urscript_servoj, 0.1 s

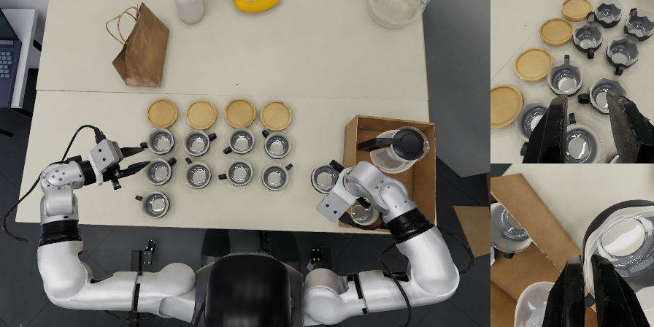R joints -120 -93 111 -16 14 -21 80, 224 -211 161, 1 -2 -100, 62 79 -1, 4. L joints -53 105 -54 15 -74 2 -74, 274 248 212, 41 -72 -56, -87 -49 1, 26. Camera 142 1 896, 18 2 -98, 3 -100 -1
servoj([-2.1003, -1.6211, 1.9289, -0.2774, 0.2423, -0.3677, 1.3964]) # right
rq_move(243) # right
servoj([-0.9255, 1.8411, -0.9418, 0.2619, -1.2964, 0.0347, -1.2902]) # left
rq_move(173) # left

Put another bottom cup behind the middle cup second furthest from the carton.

servoj([-2.1238, -1.4993, 1.9059, -0.4416, 0.2979, -0.1124, 1.3410]) # right
rq_move(255) # right
rq_move(172) # left
